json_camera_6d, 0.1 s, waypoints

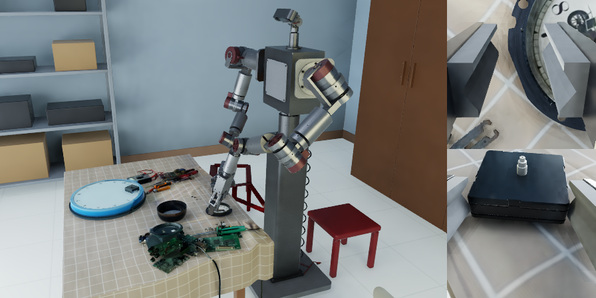R -17 214 2038, -25 67 -70, -96 -9 26, 55. L -44 272 1819, -29 82 49, 51 -30 81, 26. Camera 916, 0 -94 -34
{"right": {"position": [-0.017, 0.214, 2.038], "rotation": [-0.106, -0.736, -0.669, -0.962, -0.094, 0.255], "gripper": 0.055}, "left": {"position": [-0.044, 0.272, 1.819], "rotation": [-0.811, -0.483, 0.330, 0.506, -0.299, 0.809], "gripper": 0.026}}

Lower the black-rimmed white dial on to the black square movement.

{"right": {"position": [-0.016, 0.214, 2.038], "rotation": [-0.108, -0.736, -0.668, -0.958, -0.103, 0.268], "gripper": 0.045}, "left": {"position": [-0.044, 0.276, 1.820], "rotation": [-0.813, -0.483, 0.324, 0.501, -0.299, 0.812], "gripper": 0.026}}
